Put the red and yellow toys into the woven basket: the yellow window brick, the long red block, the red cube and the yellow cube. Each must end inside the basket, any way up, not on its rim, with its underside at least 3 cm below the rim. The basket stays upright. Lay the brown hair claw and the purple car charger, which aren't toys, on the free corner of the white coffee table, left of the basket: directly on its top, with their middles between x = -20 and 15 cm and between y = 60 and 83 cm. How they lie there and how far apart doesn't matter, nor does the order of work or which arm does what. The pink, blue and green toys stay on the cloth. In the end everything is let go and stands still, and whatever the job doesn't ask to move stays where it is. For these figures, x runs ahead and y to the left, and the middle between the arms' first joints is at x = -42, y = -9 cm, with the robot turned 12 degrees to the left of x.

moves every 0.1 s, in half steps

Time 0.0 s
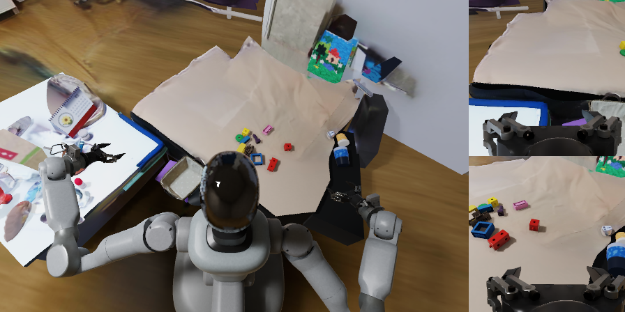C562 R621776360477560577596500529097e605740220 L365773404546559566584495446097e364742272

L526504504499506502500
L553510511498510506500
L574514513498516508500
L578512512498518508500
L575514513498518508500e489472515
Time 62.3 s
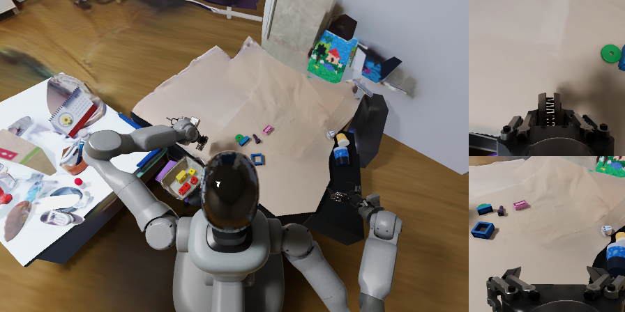C562 R621776360477560577596500529097e605740220 L462803435519589540592498461036e388692353

L425512497
L424510501498496499490e479484468
L424510501e488478473
L420508506501494503490
L422512502500494500490
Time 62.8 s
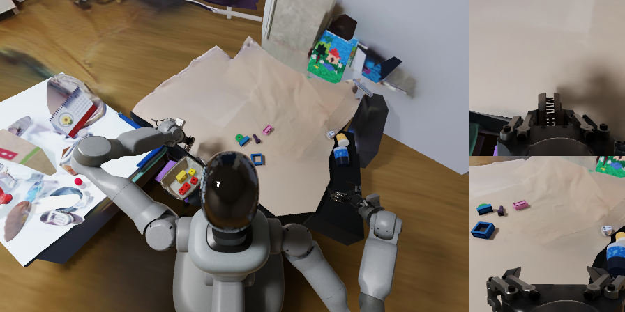C562 R621776360477560577596500529097e605740220 L444806435518590540593498463036e382691346

L424512501
L422510502500496500490e491484476
L422510502e498476480
L420510502499496502490
L419510504499494502490
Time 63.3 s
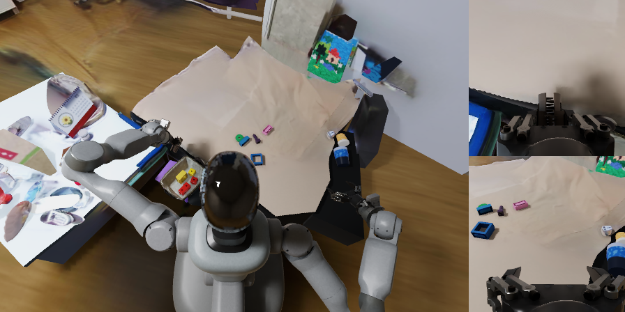C562 R621776360477560577596500529097e605740220 L426808435518590541594497465036e378689340

L419510504500494500490
L424510503e498486487
L420512502500494500490e504480493
L417510503
L419510504
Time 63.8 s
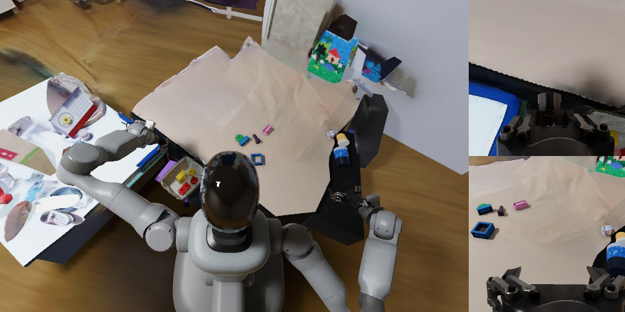C562 R621776360477560577596500529097e605740220 L408811435517590541594497467036e376688336

L420510502500496500490
L420510502502494501490e501494498
L421508504e506492502
L420510502499496502490
L419508504
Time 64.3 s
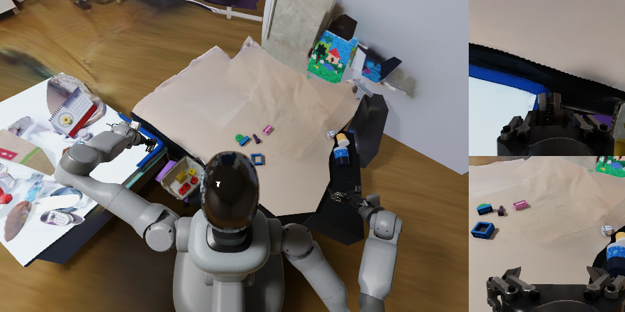C562 R621776360477560577596500529097e605740220 L390813436516589542595497470036e375689335

L418512501499496502490
L416514501
L420512502500496500490
L418516501500494500490
L418518501e500518513
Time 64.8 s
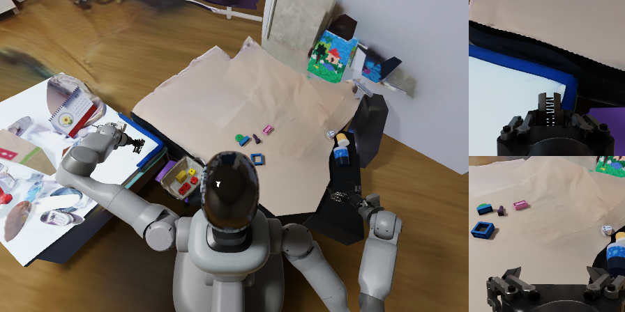C562 R621776360477560577596500529097e605740220 L372816436516589542596497472036e374694336

L420524500
L420526500499496504490
L426532502
L437534505502496501490
L459524504
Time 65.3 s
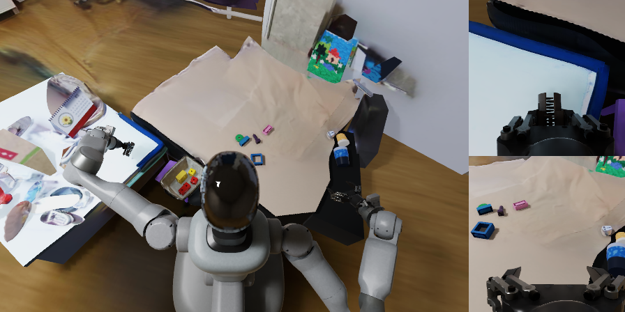C562 R621776360477560577596500529097e605740220 L356824436514590542597497474036e375701341

L474524502
L484530505
L484534499
L489524503
L492514504
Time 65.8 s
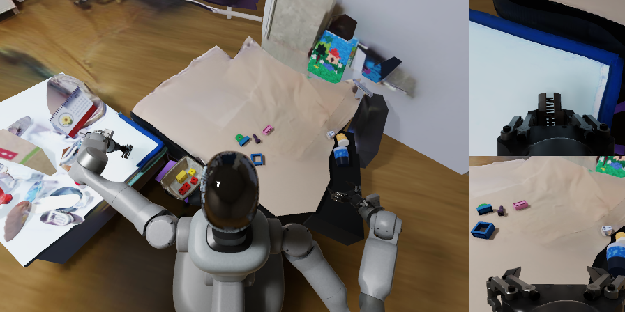C562 R621776360477560577596500529097e605740220 L352831436513590542597497475036e375707344

L497514503
L499512504
L499514502
L499514502
L501514503
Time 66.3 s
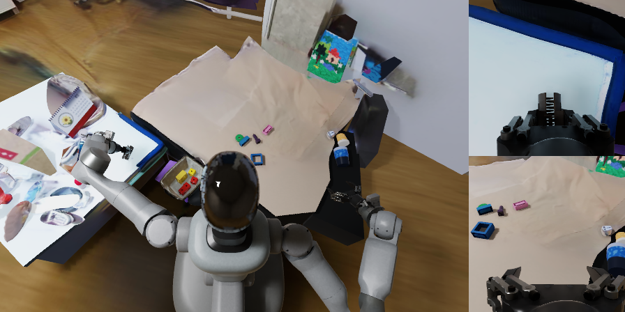C562 R621776360477560577596500529097e605740220 L352835436513590542597497475036e376709345

L501512503
L501504503500500500514
L499500502500500500514
L499500502499500502513
L499500502499500502505
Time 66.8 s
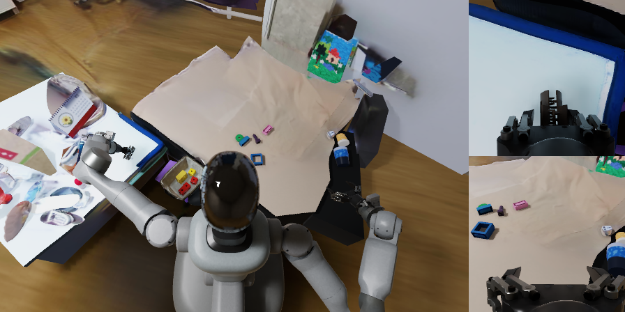C562 R621776360477560577596500529097e605740220 L352836437513590542597498475048e376710346

hold
hold
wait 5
L500480500
L500462500
L508434502503504499506
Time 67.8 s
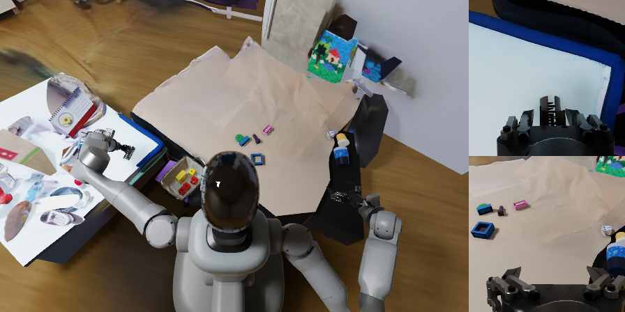C562 R621776360477560577596500529097e605740220 L352830437513590542597498474049e376706344

L512420495503506499506
L542408501503508497510
L568408503501510496507
L593420504501512496512
L604432503503514497509e494458460
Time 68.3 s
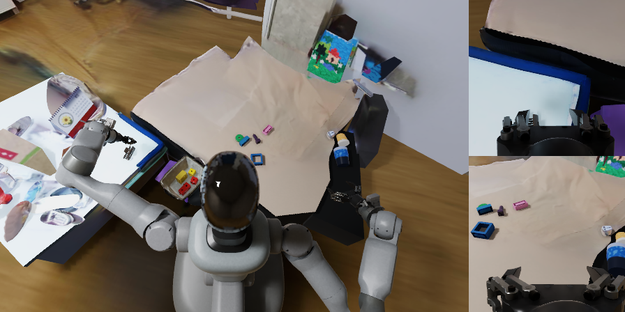C562 R621776360477560577596500529097e605740220 L365808438517589542594498466062e374692335

L598456502503514497510e496472473
L585472504502510494506
L575484501501508498508
L576484505503508499506
L582488505501510496508
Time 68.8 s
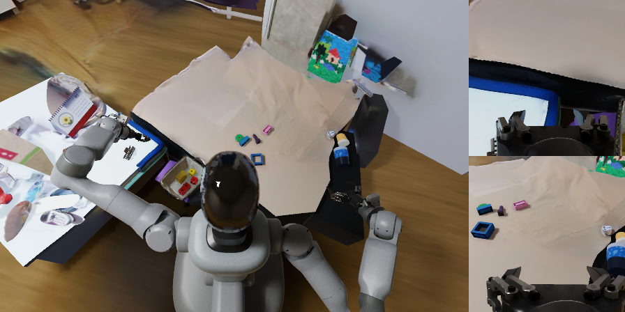C562 R621776360477560577596500529097e605740220 L385802439522588542591497459074e375686333

L578492504501510498506
L576496505503510499509
L579498502501510498506
L578500504501510498509e521484521
L580500504503510499506
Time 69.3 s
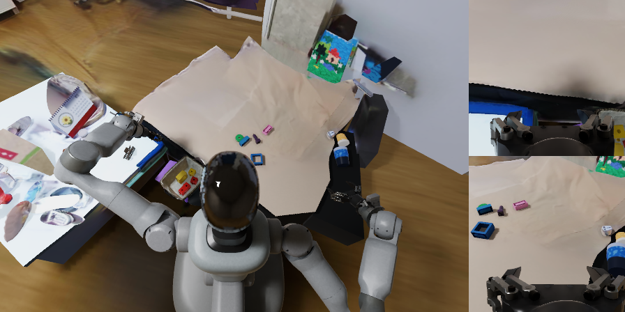C562 R621776360477560577596500529097e605740220 L404801440526587542587497451085e379683336

L577504503503510499509
L577506501501510496507
L578506504501510496505
L578506504501510498500
L578504504501510498500
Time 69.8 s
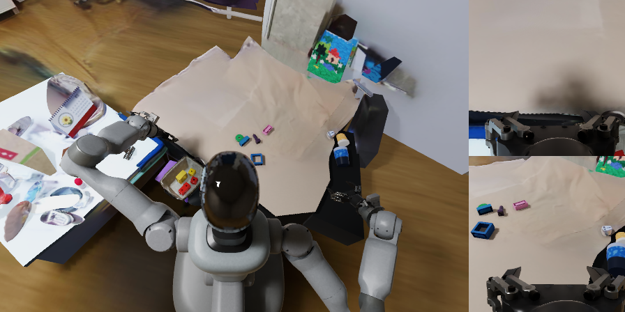C562 R621776360477560577596500529097e605740220 L422802441531586540583496444093e383682342

L578504504503510499500
L577506503503510499500
L579506502501512496500
L577504503501510496500
L574504505503510499500
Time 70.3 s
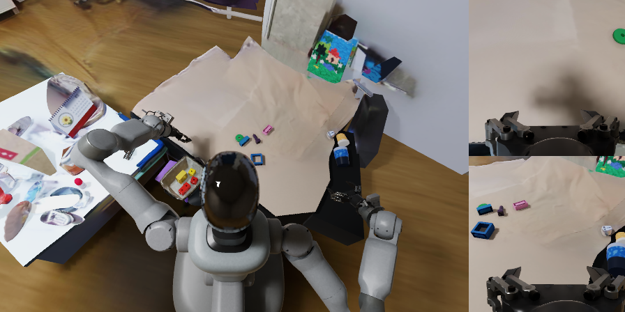C562 R621776360477560577596500529097e605740220 L441803442536585539578496437093e389682348

L578504504503510499500
L578504504501510498500
L577504503501510498500
L576504505503510499500e519514525
L576504505503510497500e519516525
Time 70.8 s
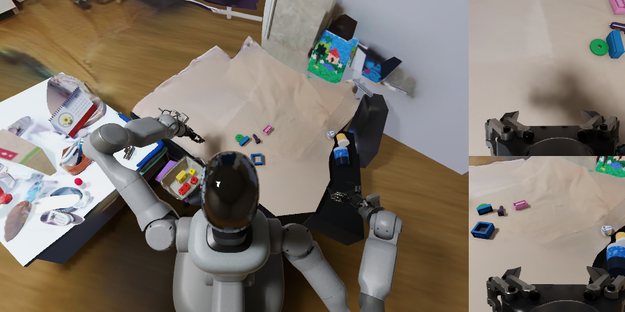C562 R621776360477560577596500529097e605740220 L460804442540584537572496431093e396683355

L576504505503510497500
L576504505503508499500
L575502507501508498500
L576502505501510498500
L573502508503510499500
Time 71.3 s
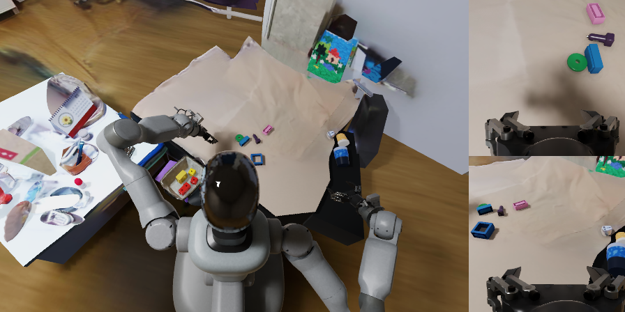C562 R621776360477560577596500529097e605740220 L478806443543583534566496425093e404685362

L575504507503508497500e530518526
L575504507503508497500e528520526
L573504506501508498500
L575502507503508499500
L575502509503508499500
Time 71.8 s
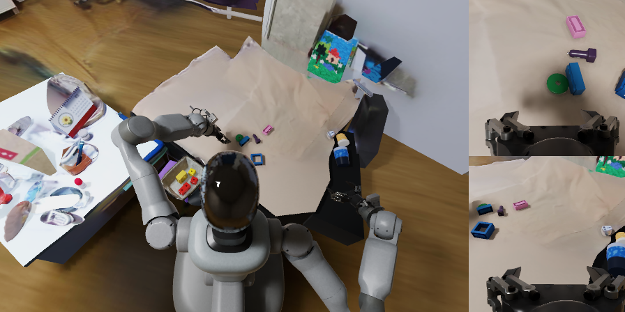C562 R621776360477560577596500529097e605740220 L497807444547582532560497420093e414689369

L573504506501508498500
L575504509501506498500
L575504509503506499500
L575506507503508499500e535528522
L573506508501506496500e533534521
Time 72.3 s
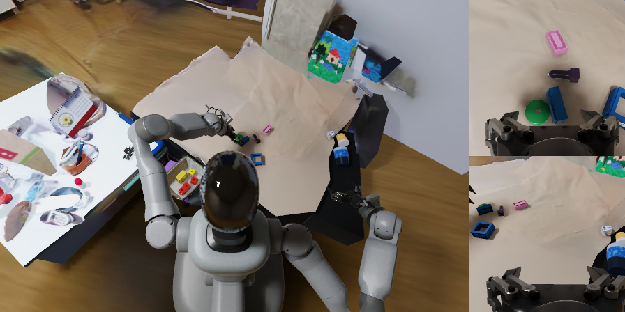C562 R621776360477560577596500529097e605740220 L515809445550582530555497416093e425693374

L568508511501504496500
L560508510503504499500
L546506508503504499500
L535508509e513528511
L529510509e510530509
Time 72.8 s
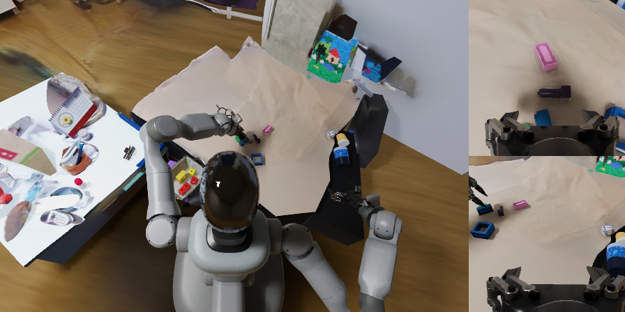C562 R621776360477560577596500529097e605740220 L527811446551581529552498415093e432699378

L527510507499502497500
L522506505
L515506507
L515506505
L516506503e501522504
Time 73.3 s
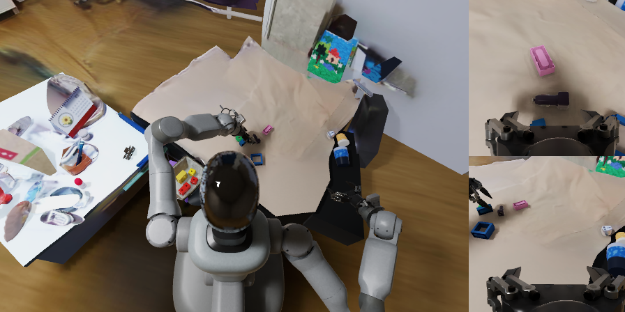C562 R621776360477560577596500529097e605740220 L532813447552581528551497414093e435702379

L512502502e495520503
L507502504
L503504509
L505504506
L504500501
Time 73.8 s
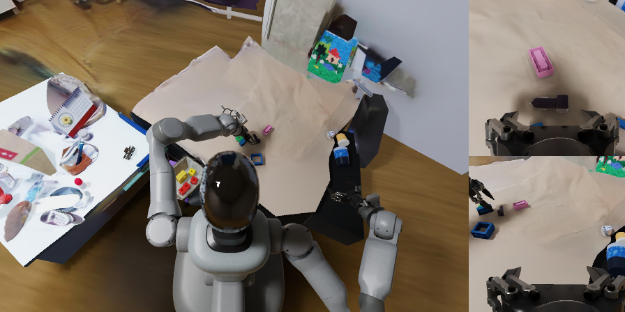C562 R621776360477560577596500529097e605740220 L533814448552581528551497414093e435705380

hold
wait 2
L510514507
L517526512
L520530509
L514522509
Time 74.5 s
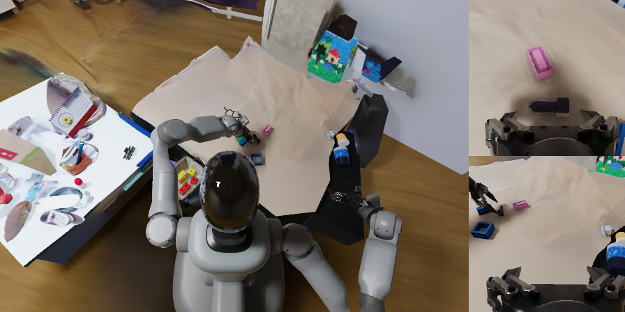C562 R621776360477560577596500529097e605740220 L536819449552581528551497414093e438709381

L510516509
L508514507e499528502
L509514505e497530503
L508512507
L505510510
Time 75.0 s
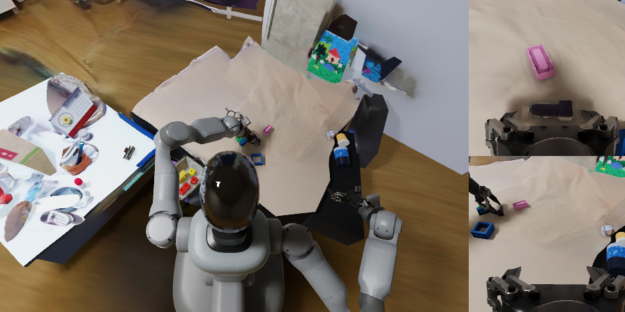C562 R621776360477560577596500529097e605740220 L538822451552581528551497414093e440714381

L506512506502498501500
L506508500500498500460
L504502499500500500460
L502498501500500500460
L503502499500500500460
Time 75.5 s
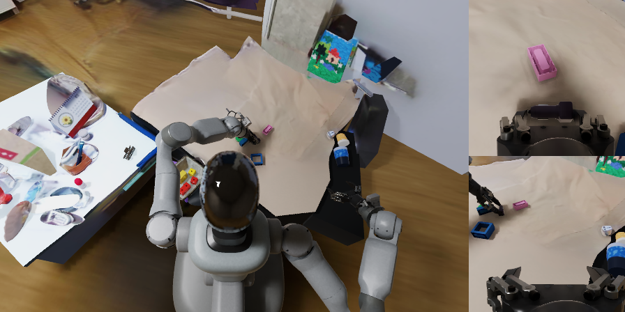C562 R621776360477560577596500529097e605740220 L539823451552581529552498415066e441715381

L501502498500500500460
L501502498500500500460
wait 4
L500480500
L498460499
L480432502
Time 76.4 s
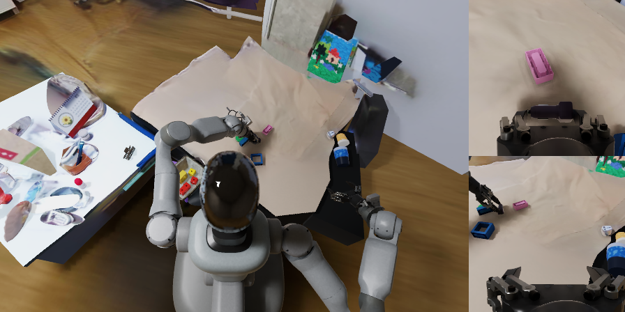C562 R621776360477560577596500529097e605740220 L539819450551581529552498414066e439712381

L458420506500496500490
L427420506500492500490
L410426501501490498490
L408452498501490498490
L422474496500492500490
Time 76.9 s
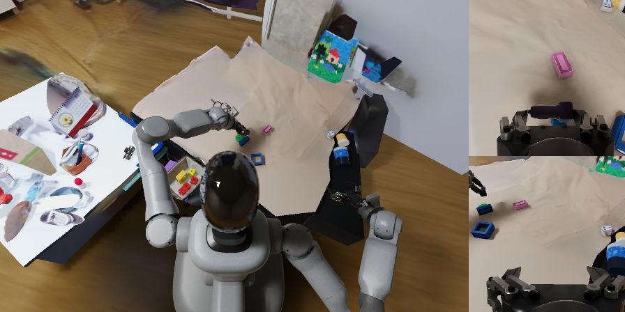C562 R621776360477560577596500529097e605740220 L520803452550580533558498418066e422700376

L431490493499494502490
L427490500500492500490e461470477
L424496501500492500490e463472478
L422498501500492500490
L423502499500492500490
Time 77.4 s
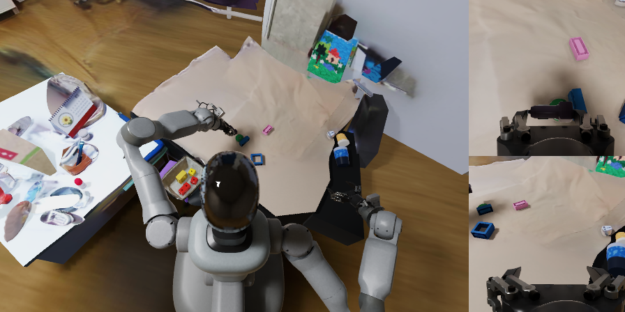C562 R621776360477560577596500529097e605740220 L502802452547580536563498423066e412695370

L425502499500492500490
L427504500500492500490
L424506501500492500490e465488477
L424508501500490500490e467488477
L424508501500490500490
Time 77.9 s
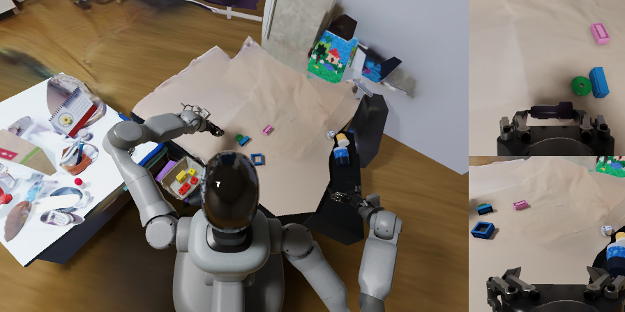C562 R621776360477560577596500529097e605740220 L484803452544580540569498427066e402694365

L425508499498490499490
L424508501500490500490
L426508502500492500490
L425510499500492500490
L424508503500490500490
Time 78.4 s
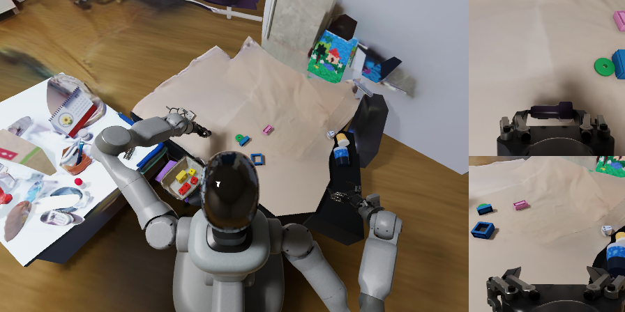C562 R621776360477560577596500529097e605740220 L465806452541581542574498433066e393695359

L424506501500490500490
L426506502500490500490
L424508503501490498490
L424508501501490498490
L421508504500488500490
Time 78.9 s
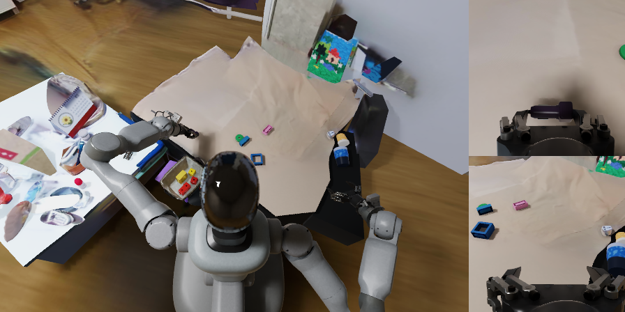C562 R621776360477560577596500529097e605740220 L447809452538581545580497439066e385696352

L425506504502490501490
L424506503502490501490
L422508502500490500490
L423508505500490500490
L421506504500488500490
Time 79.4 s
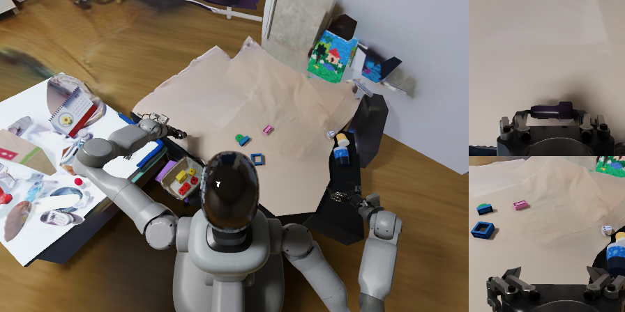C562 R621776360477560577596500529097e605740220 L429812452534581548584497446066e380698347

L420506502500488500490
L422508502500490500490
L422508502502490501490
L421508504502490501490
L420510500500490500490
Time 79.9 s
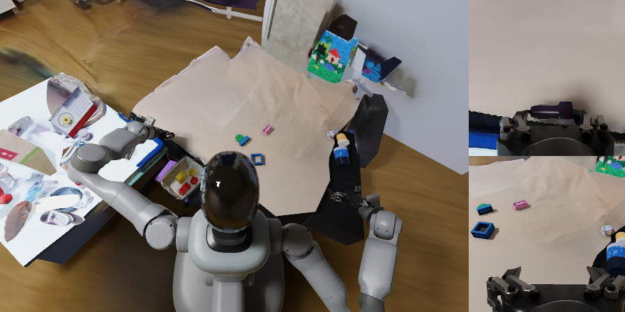C562 R621776360477560577596500529097e605740220 L411814453529581551588498453066e376701342

L420508502500490500490e481520479
L420510502500490500490e483520480
L422508502501490498490
L423506505502490501490
L419508504502490501490
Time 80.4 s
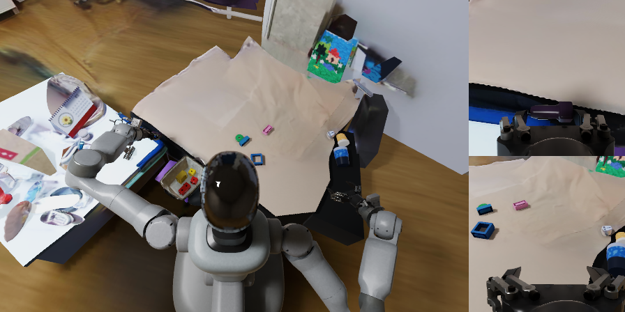C562 R621776360477560577596500529097e605740220 L393816453526580554592497460066e373705339

L420510500500490500490
L416512499500490500490
L418512501500490500490
L418518499500490500490
L420518502500492500490
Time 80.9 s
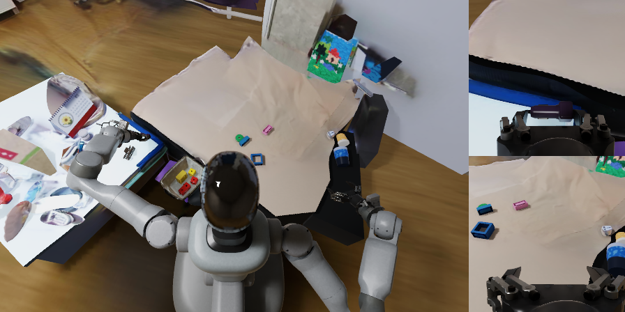C562 R621776360477560577596500529097e605740220 L375821453522581555594497467066e372709340

L422522501499492502490
L423524505501492503490
L436532505502492501490
L442538503502492501490
L463526503
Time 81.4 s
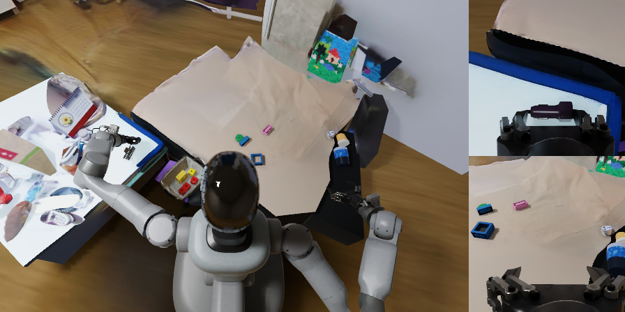C562 R621776360477560577596500529097e605740220 L359829452518581556596497473066e374716344

L478524504
L487526507500498500490
L491530501
L492520504
L492514504502498501490
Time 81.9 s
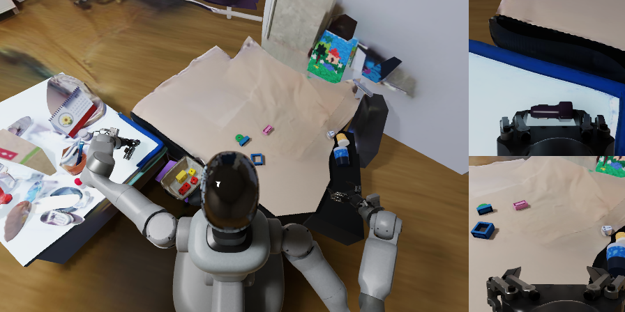C562 R621776360477560577596500529097e605740220 L357836453517581556597497474066e376721347

L494512505
L499512504
L499512504
L499510504
L499510502
